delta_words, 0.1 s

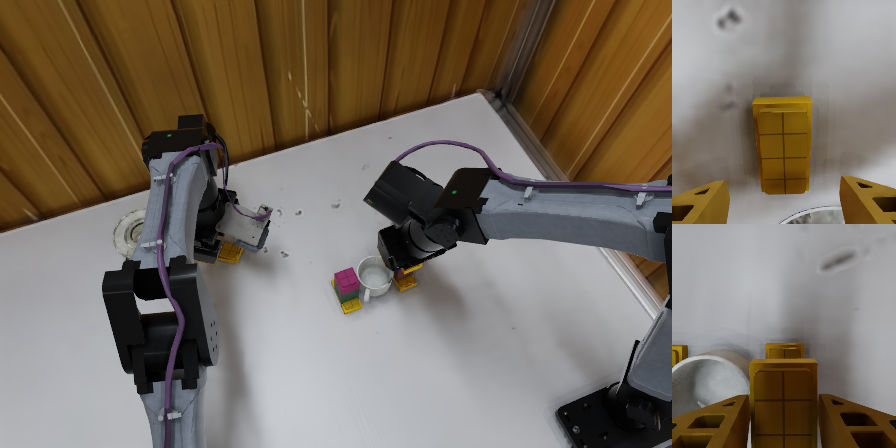R 108 723 395, -14 94 32, 92 0 40, 31. L -203 758 430, 0 100 0, -25 0 -97, 50. Camera 803, 0 85 52, 100 0 0

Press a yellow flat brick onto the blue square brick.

R right 3 down 2 near 2 tipnear 1 tipright 1 open 19 L tipaway 0 close 1
